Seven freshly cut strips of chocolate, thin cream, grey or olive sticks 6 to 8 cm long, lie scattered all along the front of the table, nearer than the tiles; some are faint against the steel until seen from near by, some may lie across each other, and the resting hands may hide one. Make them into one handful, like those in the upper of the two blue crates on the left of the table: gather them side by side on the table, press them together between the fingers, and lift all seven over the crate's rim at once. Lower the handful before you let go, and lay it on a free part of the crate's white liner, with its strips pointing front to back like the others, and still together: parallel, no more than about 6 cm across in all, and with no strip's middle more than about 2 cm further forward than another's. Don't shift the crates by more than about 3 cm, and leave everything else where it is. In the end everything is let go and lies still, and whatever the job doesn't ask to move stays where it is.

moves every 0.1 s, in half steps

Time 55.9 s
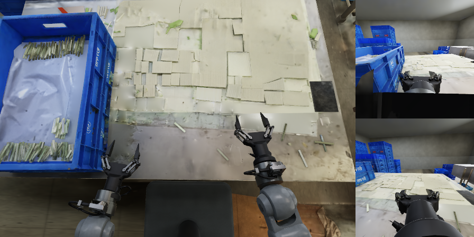C573 R556684311488529595599501512090e589672151 L448682287514525596599499486089e422663127

R500500500494500500460 L514504499496508500460
R502502498488500499460 L530508497494518502460
R506492502482500499460 L544508498492528504460
R508492502478500497460 L552512498488534505460
R508484506480502497470e530498553 L552512498488534507471e423496555
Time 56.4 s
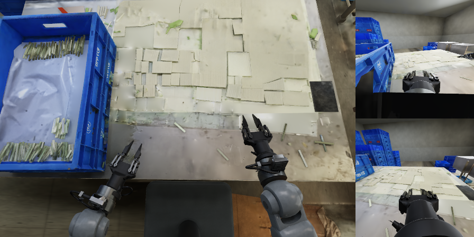C573 R556687310489545589599502511031e591672157 L458685285533533588594499465028e412662134

R508488504480502497483e609456577 L552512498488534505485
R506490502478498495494 L556516497488536507500
R512492503476496491500 L552514498490536508500
R514490505478498491500e608408599 L552514496490536508500
R516492505478498491500 L550516498490534510500e432484591
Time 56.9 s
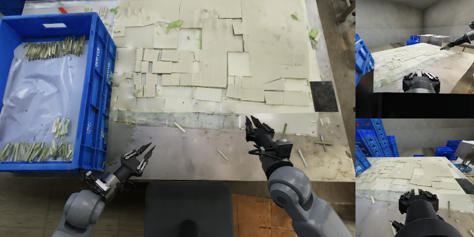C573 R557687309490564576599505510019e616657178 L473688283557544569578499437019e396661151

R520496503478500493500 L552514498489534512500e435478599
R522496505478502493500 L552516496489536512500
R522496503478502493500e545420576 L552514496491536512500
R524496505478502495500e537420570 L548516498491536512500
R530496505478504495500 L548516498493536512500e475480605
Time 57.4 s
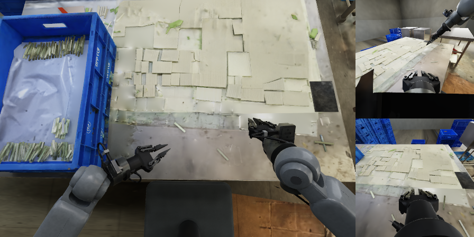C573 R560689307492580559600504507019e627639196 L486692281571555544553500415019e386657176

R530498505478506495500 L546518500493534514500e483478605
R528502501478506495500e516432555 L546518498493534516500
R532502501478506497500e516426551 L546516498495534514500
R542502502478508497500 L548514498497536514500
R546506500478510495500 L546516500497536514500
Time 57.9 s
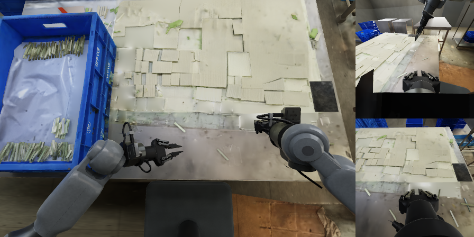C573 R566692305496591540600504501019e630625207 L499696279573566517523500403019e387654201

R544512496482510497500 L546514502497534514500
R546512496486510497500 L546516500497534514500e532478596
R546514492490512498500 L546516498499534514500e536474594
R546516490492512498500 L542518500501534516500
R545518488496512500500 L544516498501536516500
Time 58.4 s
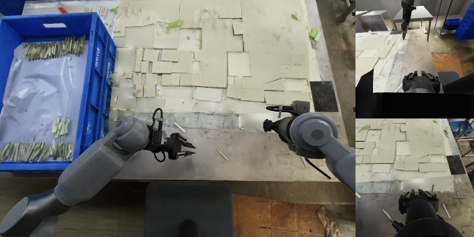C573 R576696303500595531600502492019e631619209 L510700277566575494491500400019e397650224

R545520486500514498500e515474483 L544516500501536516500
R545522484502514498500e517470479 L542518502503534514500
R545518486504512496500 L540518500503534514500
R545516486506512496500 L538518500505534514500
R539522482508512498500 L540516502505534514500e561452569
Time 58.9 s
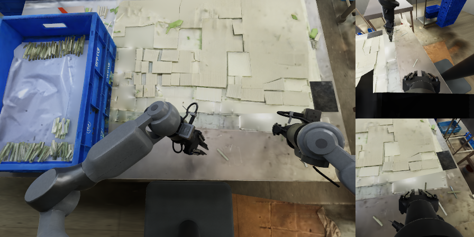C573 R586701301506594535598502480019e635614203 L521704276551583477459500409019e413644241

R539522482510512496500 L534518500505532514500e557446565
R537520482508510496500 L526516503507528512500
R525516483506506496500 L518514501504522510500
R523514487506506496500 L516512503504516508500
R515512489506506498500 L514510503504514506500e527460529
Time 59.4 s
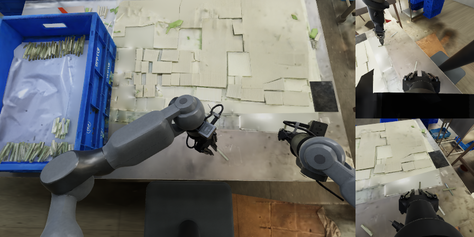C573 R594704299511590542596501472019e637612197 L528707275539587471441500420019e425636252

R515510489506504498500 L510508500504514506500e521454529
R512510491506504498500 L506508506506512506500
R510508490 L506504502502508502500
R508508492502502498500 L506506500502508502500e515472515
R512506495506504496500 L506506502504510504500e519464519
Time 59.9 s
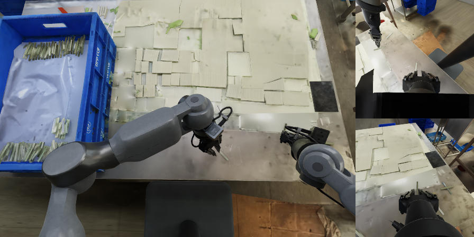C573 R597705298514588546595501469019e638612194 L530708275533589470433500426019e429629256

R508508492 L506504504504508504500
R502506492 L504504502
hold
hold
hold
R502502502 L506502500502502502500
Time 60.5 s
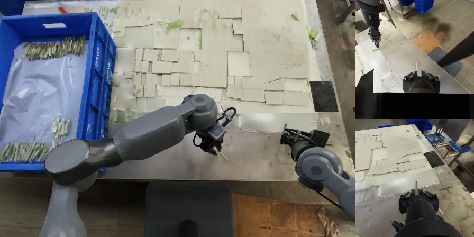C573 R597706297515587546595500468019e638611194 L531709275532590470431500427019e431627258

R502504504 L510502498502504502500
R504506506500502500500 L514502499500504500500
R504506506 L510506500500504500500e516480511
R502506506 L508506500e516476511
R502508506 L506506504502504502500
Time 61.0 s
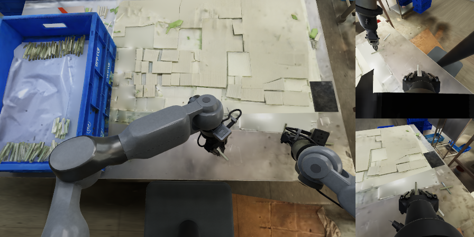C573 R598707298516587547595501467019e638612194 L534710275530590469429500430019e435624259

R502510506500502500500 L510508502
R502512506 L510510500500504500500
R502512504 L508510498
R502512502 L502514498e508488504
R500512502 L500514498e506488504
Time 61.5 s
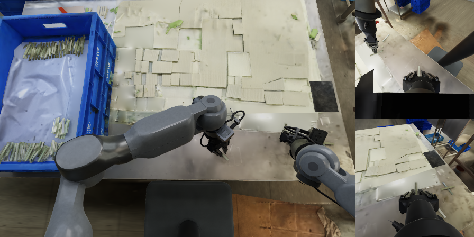C573 R599709299516587547594500467019e637613195 L536712274530590468427500431019e438623260

R500510500 L496510504
R500508500 L498506502
R500508500 L500506500
R500508502 L500506500
R500508502 L500508500
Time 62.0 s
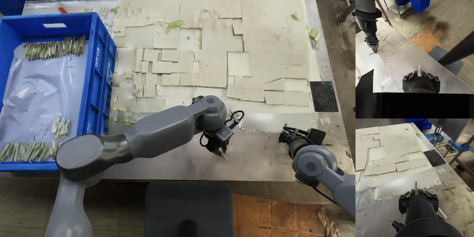C573 R598711299516587547594501467019e637614196 L536713275530590469427500431019e439623260

R500506500 L500508500
R500506500 L498508498e504492502
R500508500 L498508498e504490504
R500500500 L500500500
R500500500
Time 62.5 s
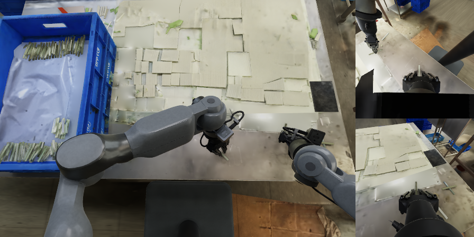C573 R599712299516587547594501467019e637614196 L536714275530590468427500432019e439621261

hold
hold
R500502500
R500504500
R500504500
R500500500
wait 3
R500502500500500500488 L498502500500500500487
R500502502500500500488 L496502502500498500487
R500502502500500500492 L496502502500498500492
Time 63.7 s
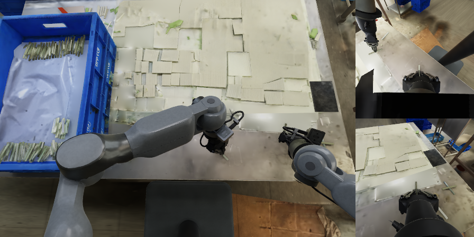C573 R599712299516587547594501467006e637614196 L536714275529590469428500431005e439621261

hold
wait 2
L500502500500500500507
hold
R500490500500500500495 L500488500
R500478500500500500495 L500478500
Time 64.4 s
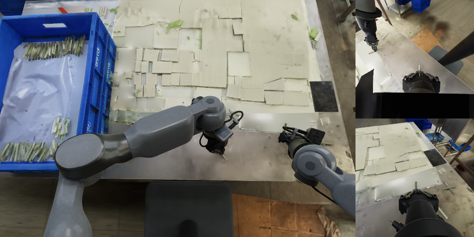C573 R598711299516587546594500467005e637613195 L535714275529590469428499431005e438621261

R504472490500494500500 L484470509
R511472480502488500500 L469468521500498498500
R519478471502484500500 L453474530
R522484463500482498506 L449478532500498500500
R524490457500482498500 L449484532500496500500
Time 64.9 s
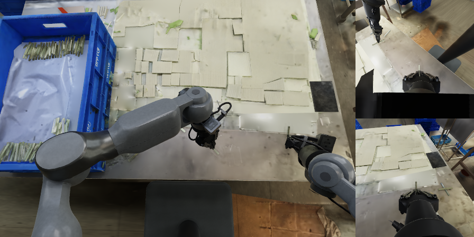C573 R600706294509587549598501480005e640606187 L525708281530590469429500429005e430617261

R522492457500482498500 L449486532
R526496455498482498500 L447488532500496498500
R522496457498482498500 L448490534e468476497
R524498457500482498500 L446492534500496500500e474474499
R522498457500482500500 L444496536
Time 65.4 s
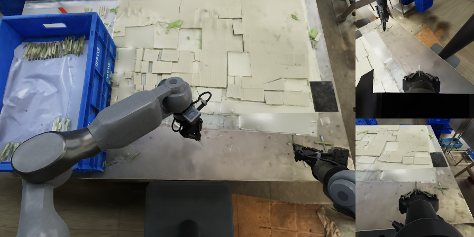C573 R603705284500587550600501498006e641596176 L511707289532590470432500427005e422614259

R524500455498484498500 L444498536500496500500
R524500457498482498500 L444500534
R520504457500480500500 L442502535500496500500
R526504457500482498500 L444502536
R528506459498486498500 L446504534500496500500e486482497
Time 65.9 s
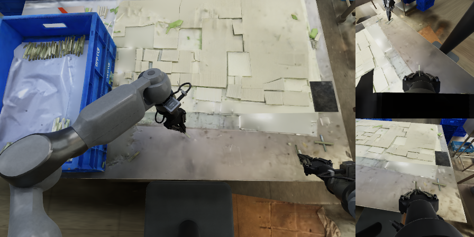C573 R606706275491587549599501516006e640587168 L497708297533590471434500425005e416613258

R522504465498488498500 L455504528e490480500
R519502475500490498500 L463502524500496502500
R515502481500492500500 L473502519
R513504483500492500500 L477502515
R511504484500494498500e496480500 L477504513
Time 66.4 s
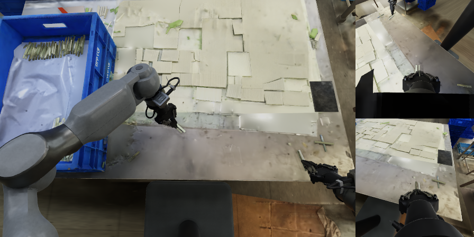C573 R609707269487587547597501525006e639583165 L489709302533590472436500424005e414610257

R511502486500496498500e498482502 L482504509
R506500490 L486504505500498500500e500484502
R508500492500496500500 L488506503e500480504
R506500494 L486502509
R510500492500496498500 L488502509
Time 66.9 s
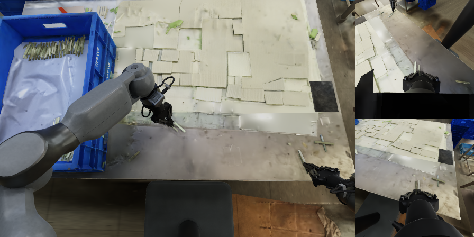C573 R610708267485587547596501529006e639581165 L485711304533590472436500423005e414609258

R504500492 L492500508
R504500496 L496500504
hold
hold
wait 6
R498502510 L512502493
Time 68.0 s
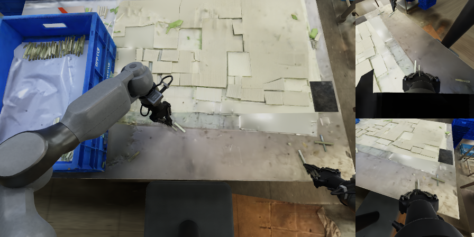C573 R611708266485587546596500529006e639580165 L484711305533590472436500423005e414609258

R493504518 L523504487
R493504522 L525504485500504500500
R493500518502502502500 L515504489
R495502516 L510506492
R497504516 L510508492
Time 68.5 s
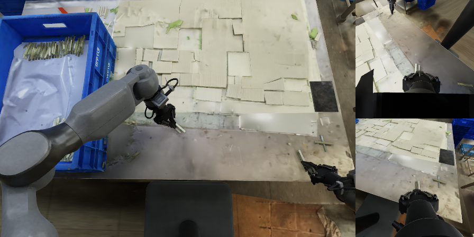C573 R610710269485587547596501529006e639583167 L489711302533590472435500424005e415609258

R495506516 L512510493e510490504
R495506514 L510510492500502500500e512490507
R498508510 L504506498
R500508508 L504506502
R500504504500502500514 L502504504502500500514
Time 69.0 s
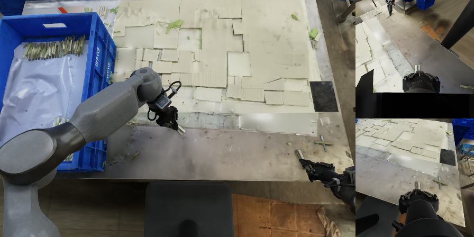C573 R609711271485587547596501529007e640585168 L490714301532590471434499424007e417608259

R500502502500502500507 L500502502500500500506
hold
hold
hold
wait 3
R498490500 L502490500
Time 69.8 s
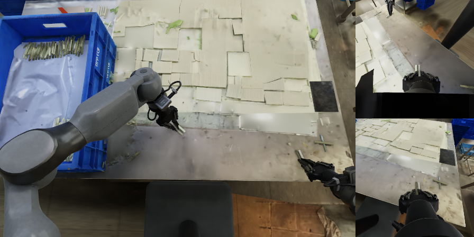C573 R609711271485587547596501528013e640585168 L490714301532590471434499425012e416608258

R498478500 L502478500
R512474507500490498500 L486472493504488500500
R523476513500480498500 L470472489506474502500
R539480518500476498506 L461478476504468504506
R543484520500474498506 L465482472504468504506
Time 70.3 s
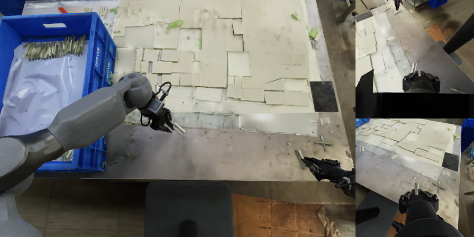C573 R611707272478588543590502543016e640584168 L484709298535592480451500413014e405604254

R545488522500474496505 L463486470504468504505
R539490522500474498500 L461488470502466506500
R537490522500474498500 L461490468502466506500
R539492522500474498500 L461492470502466506500
R535494522500474498500 L461494470502466506500
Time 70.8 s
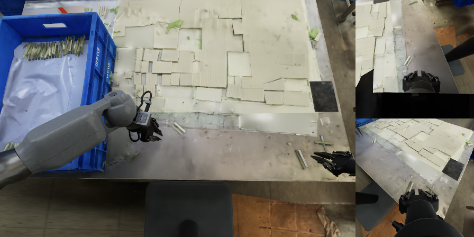C573 R620706275469589535576501564019e640589171 L474707291534594493482499402018e390601243

R537496524500474498500 L463492472502466506500
R535496524500474498500 L463492472502466504500
R535496524500474498500 L463494474502466504500
R533496524500472498500 L461498470500464506500
R533496526502474498500 L463500470500464506500
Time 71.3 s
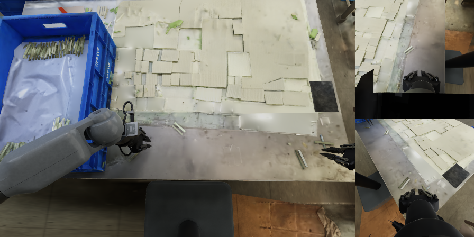C573 R628706278463590524557501582019e641598178 L464707284530595504515499401018e380600233

R533498528502474498500 L463500470500466506500
R533498524500474498500 L449500474500466510500
R531498525500474500500 L449504474500466510500
R531500525502474500500 L449506472498466510500
R529502527502476498500 L455504472498468508500e504450492
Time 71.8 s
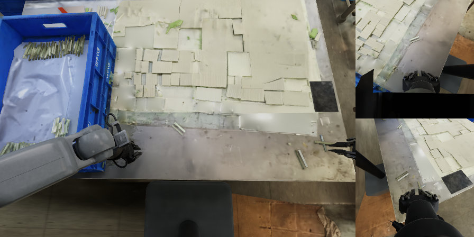C573 R636706281460591514534501594019e639608188 L453708278522597511547499412018e379582231

R525502523502478498500 L461504478498472506500
R517498521502484500500 L471504483498480506500
R515500517500488500500 L475504487498484504500e502478496
R513500515500490500500 L480502489500486504500e506474500
R509500512502492500500 L480502493500486504500
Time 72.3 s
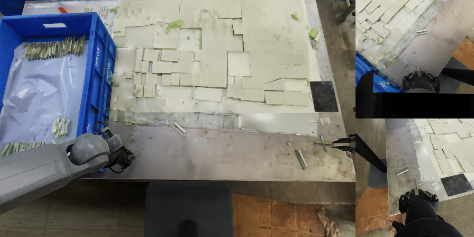C573 R640707284459591508521501598019e636614198 L447709274516598512562500422018e380576230

R510500510502492500500 L486502491500490502500
R510498506500494498500 L488500495500492502500e512474505
R508500506500494498500 L488502493500492502500e521464513
R510500504500492500500 L484502497500492502500
R512502505500494500500 L482504491498490502500
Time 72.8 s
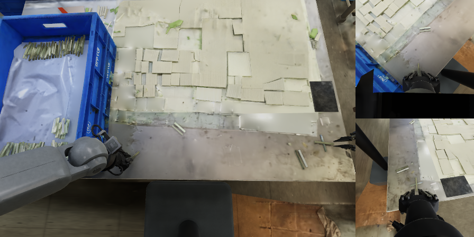C573 R642707285459591506514500599019e635616202 L445710272514598512568499426018e382573231

R506502506e497490518 L490500498e512482505
Re500488510 L496500500e514480509
R506498498 L498498502
R508496498
R506498498
R506498498
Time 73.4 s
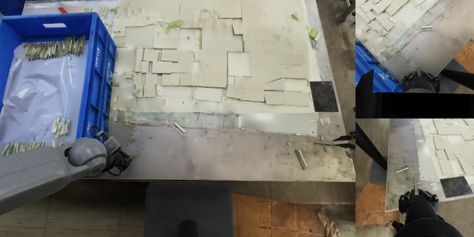C573 R642708286459591505513500599019e634615204 L444710272513598513570500428018e383571232

R506498498
R504498498
hold
hold
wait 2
R490504502 L504504506502502500500
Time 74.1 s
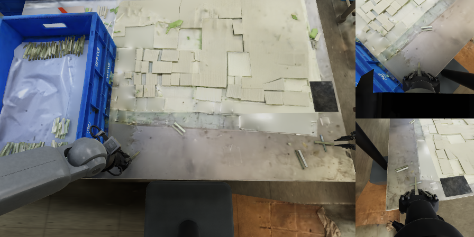C573 R643708286459591505513500599019e635614203 L444710272513598513570500428018e384570232

R482508501 L510508510
R484508499 L508508508e539476530
R490510498 L506508506500502500500e546468534
R492512500 L498510508
R490516500 L500512506
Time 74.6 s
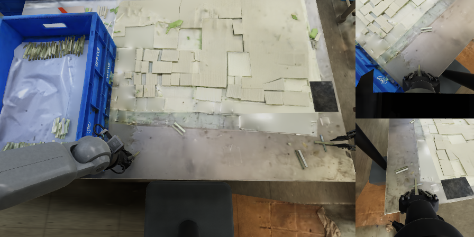C573 R640709286459591506513500599019e635614203 L445712274513598513569501427018e390566237

R492512500e500490508 L504510502e533486522
R494512500e500488510 L504510502e537480524
R500510498 L496510502
R500506500500500500488 L496508500500500502488
R500504502500500500488 L500506500500502500488
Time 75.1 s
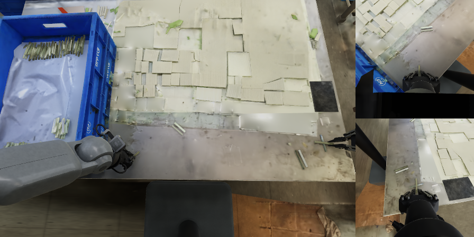C573 R640712286459591505513500599011e635613203 L446714274513598513568501427010e395565241

R498502502500500500493 L500504500498502500493e518490509
Le518490509
hold
hold
R498502502500500500507
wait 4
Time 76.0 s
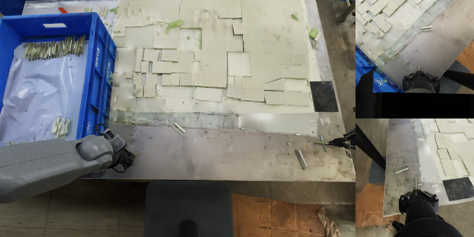C573 R639712286459591505513500599007e635613204 L446714274513598513568500426006e397563242

R500488500 L498490498500498500495
R500476500 L498478498500498500495
R502478498500510500500 L512476507500512500495
R504486498500522500500 L525480513500526500506e539474514
R504490494500528500500 L533484522502532500500e553474524
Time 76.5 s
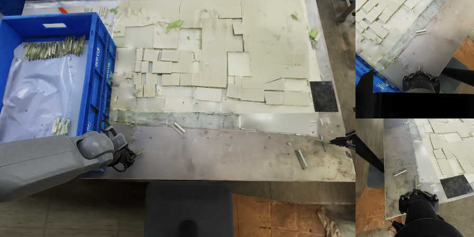C573 R639709287460591509524501597007e636611199 L450710275515598511559500419006e402559243

R504492492500530500500 L533488528502534500500
R504494490500532500500 L533492526500536502500
R504496490500532500500 L539494528500536500500
R505496488500530500500 L541498524500536500500
R503498488500530500500 L537500524502536500500
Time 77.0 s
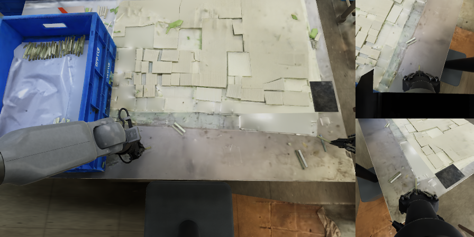C573 R639708287464591521551500586007e639606189 L459708281517598506529500404006e413557248

R503498488500532500500 L541500524500536500500
R503500488498532500500 L539500524500536500500
R503500488498530500500 L541500526500536500500
R500500490500530500500 L539502524500534500500e519522517
R503502488500532500500 L541504526500536500500e511528517
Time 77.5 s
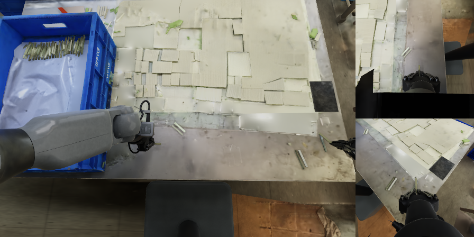C573 R639708286472591531574500567007e641601181 L468708286518598499496500400006e423559253

R503502486498532500500 L541504524500534498500
R501502488498530500500 L543504526502534498500
R498500492500530500500 L539506524500536500500
R500502490500532500500 L539508522500536500500e513536519
R501502488500532500500 L541508526500536500500e503542518
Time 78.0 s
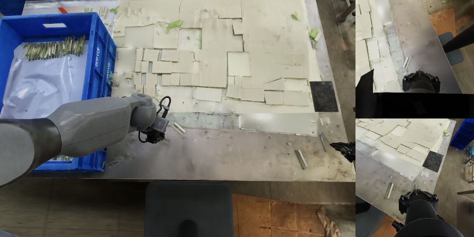C573 R639708286481591537590500545007e641597176 L476709291516598494466500406006e429563257

R498502490498530500500 L543508524500534498500
R498502490498528502500 L543508524500534498500
R498500494500518502500 L523506515500520500500e500532510
R500500494500514500500 L519508515500516500500e488536509
R502500496500518500500 L524508511500516498500
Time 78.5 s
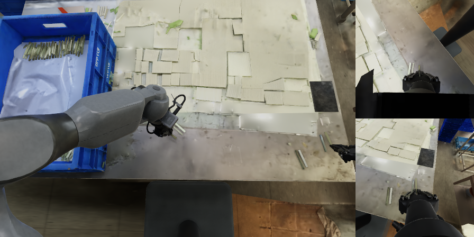C573 R640709285490591540598501522007e641594174 L484710296515598490442500418006e431572260

R498502496500516500500 L526508511500516498500
R498500496500512500500 L518506509500514500500e498530508
R498500496500510500500 L512508509500512500500e488534505
R502498498500506500500 L512506505500506498500
R500504498 L506510502
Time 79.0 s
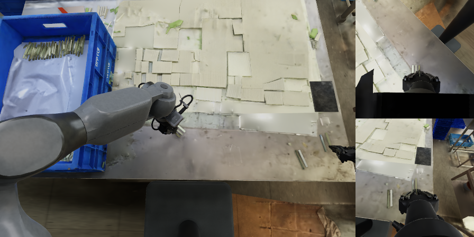C573 R639710284494591541599501513007e641594173 L487712298514598489434501424006e431577262

R502510500 L502514500
R502512500 L502514498e480532503
R502510500 L500512500e476536501
R502504500500500500514 L504506500498498498514
R502502500500500500506 L502502500498500500507
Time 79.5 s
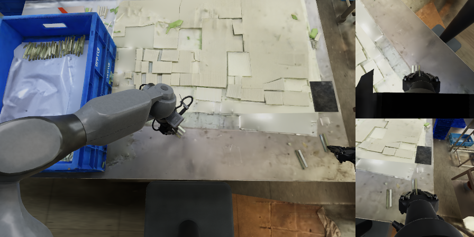C573 R639711284494591541599501513012e641595174 L488714298514598489434501425012e429581262

hold
Le492510500
Le492510500
hold
hold
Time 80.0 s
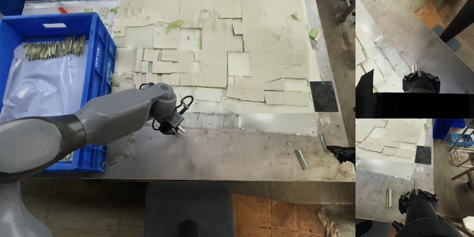C573 R639712284494591541599501513013e641595174 L488714298514598488434500425013e428582262

hold
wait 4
R500490500
R500480500
R495482512506500500525
R493488522512498501525
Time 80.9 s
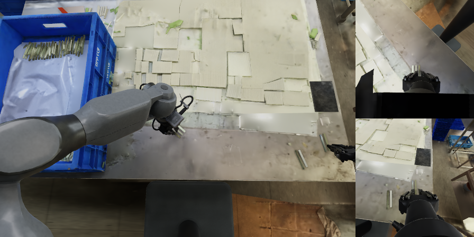C573 R639709286494590544599500514026e641594173 L488714298514598488434500425013e428583262

R491496518510498502518
R494504508506500502505
R496506508506500500500
R498512504
R496516500
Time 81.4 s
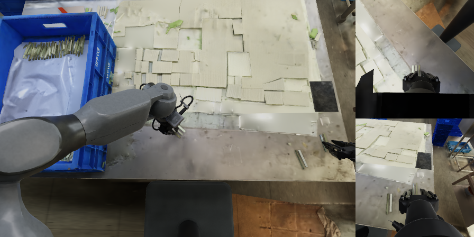C573 R638710288492587549599500514037e641594174 L488714298514598488434500425013e428583262

R498514498
R500510498
R502506498500500500472
R502504500500500500472
R500504498500500500481
